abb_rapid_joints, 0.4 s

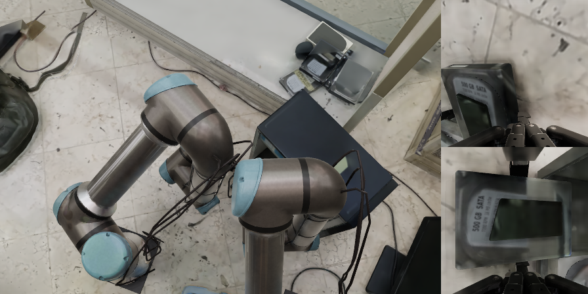R joints 111 -40 142 -207 -104 137, 360 -67 34, 34 -14 -93, 82 -44 36, 0. L joints 58 -33 132 -213 -115 -4, 421 45 28, 9 -55 -83, 57 71 -41, 0. Camera 69 1 1436, 28 10 -96, 34 -94 0
T_ROB_R: MoveAbsJ [111.4,-39.9,141.7,-207.3,-104.2,137.2], vmax, fine, tool0;
T_ROB_R: g_MoveTo 0.0;
T_ROB_L: MoveAbsJ [58.4,-32.5,131.8,-212.8,-115.5,-3.5], vmax, fine, tool0;
T_ROB_L: g_MoveTo 0.0;

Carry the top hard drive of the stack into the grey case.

T_ROB_R: MoveAbsJ [110.8,-39.0,142.0,-209.4,-103.6,136.5], vmax, fine, tool0;
T_ROB_L: MoveAbsJ [59.0,-32.1,131.3,-212.4,-116.3,-2.8], vmax, fine, tool0;
T_ROB_L: g_MoveTo 0.4;
